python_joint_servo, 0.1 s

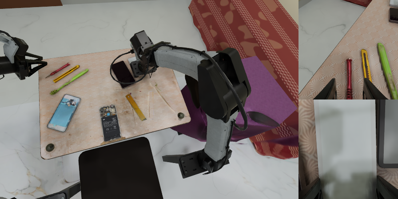R joints 21 125 87 -31 4 10, 461 -149 15, 36 7 -93, 17 -99 -1, 56. L joints 7 127 92 -22 52 50, 521 244 97, 43 -74 -51, -86 -51 1, 30. Camera 91 -22 614, 33 -21 -92, -25 -96 12
right.servo_j([0.361, 2.177, 1.523, -0.548, 0.062, 0.175])
right.gripper.move(0.056)
left.servo_j([0.131, 2.213, 1.603, -0.392, 0.911, 0.874])
left.gripper.move(0.030)

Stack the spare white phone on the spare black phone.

right.servo_j([0.373, 2.196, 1.790, -0.992, 0.042, 0.193])
right.gripper.move(0.045)
left.gripper.move(0.031)
